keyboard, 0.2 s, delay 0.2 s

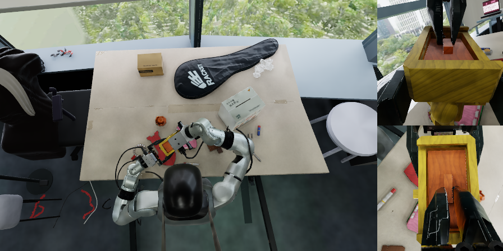R -59 830 223, -59 80 -13, -57 -30 77, 8. L -90 859 210, 82 -12 56, 56 33 -76, 62. Camera 1039, 0 94 33, 100 0 0

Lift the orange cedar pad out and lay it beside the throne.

R> a2 r1 s2 k1 j1 x8 L> r1 x41
